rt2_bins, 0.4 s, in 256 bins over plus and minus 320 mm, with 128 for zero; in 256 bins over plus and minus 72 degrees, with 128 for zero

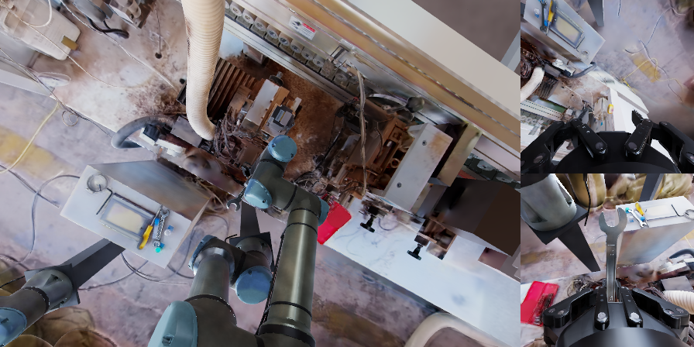R 287 -416 374, -35 30 -89, 73 68 -6, 20. L 373 445 784, 46 3 -89, -1 100 3, 88. Camera 397 -401 1280, -9 -6 -99, -14 -99 7

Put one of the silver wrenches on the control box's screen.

0 151 155 121 109 127 136 255 128 128 128 128 128 128 0
